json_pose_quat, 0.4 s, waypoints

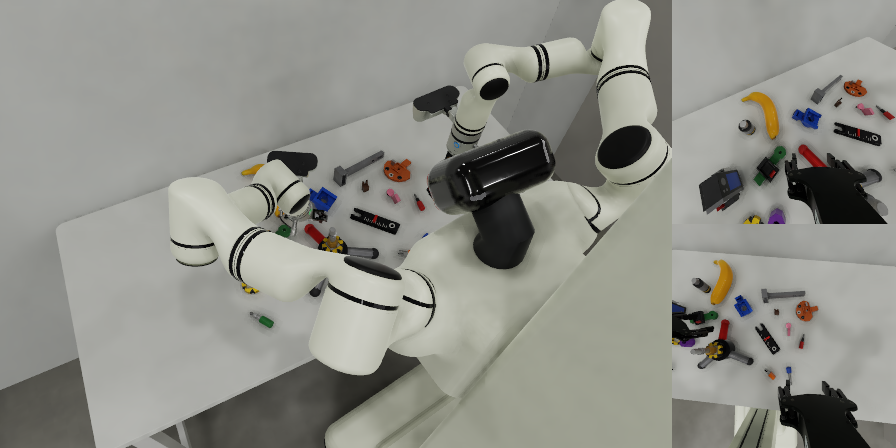R 286 -192 187, 6 0 -100, 1 -100 0, 61. L 414 96 104, 35 -26 -90, -56 -83 2, 59. Camera -176 348 1035, 48 -27 -83, -49 -87 0
{"right": {"position": [0.286, -0.192, 0.187], "rotation": [0.000, 1.000, 0.005, 0.028], "gripper": 0.061}, "left": {"position": [0.414, 0.096, 0.104], "rotation": [0.074, 0.933, -0.282, 0.212], "gripper": 0.059}}

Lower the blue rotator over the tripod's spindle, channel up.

{"left": {"position": [0.469, 0.020, 0.082], "rotation": [-0.031, 0.842, -0.487, 0.232]}}
